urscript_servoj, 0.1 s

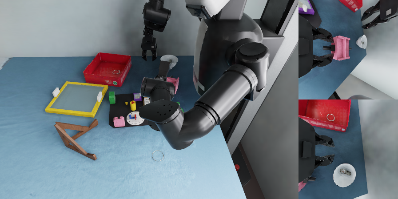R joints -149 -32 160 -137 102 -54 -17, 301 -344 93, -3 -31 -95, -100 9 0, 32. L joints 104 139 76 -127 51 26 -20, 207 -114 43, -27 -74 -62, -94 34 0, 48. Camera 315 703 724, -1 -73 -68, -100 1 0
servoj([-2.6089, -0.5566, 2.7956, -2.3891, 1.7749, -0.9498, -0.2977]) # right
rq_move(165) # right
servoj([1.8148, 2.4332, 1.3273, -2.2177, 0.8823, 0.4550, -0.3413]) # left
rq_move(123) # left

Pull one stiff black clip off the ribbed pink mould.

rq_move(168) # right
servoj([1.8190, 2.4448, 1.3319, -2.2038, 0.8877, 0.4557, -0.3351]) # left
rq_move(247) # left
